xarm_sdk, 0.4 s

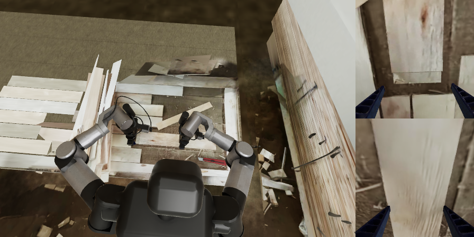R 390 -30 13, 0 12 -99, -100 -1 0, 79. L 388 242 37, 1 -16 -99, -100 -1 -1, 100. Camera 23 -27 1141, 42 2 -91, 9 -100 1
right.set_servo_cartesian([389.8, -29.8, 12.8, -179.8, 6.8, -89.5])
right.set_gripper_position(653)
left.set_servo_cartesian([387.5, 242.1, 37.3, -179.7, -9.1, -89.6])
left.set_gripper_position(825)

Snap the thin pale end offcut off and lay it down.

right.set_servo_cartesian([390.1, -30.1, 13.1, -179.8, 6.8, -89.5])
right.set_gripper_position(510)
left.set_servo_cartesian([387.7, 243.8, 18.9, -179.6, -9.0, -89.8])
left.set_gripper_position(831)
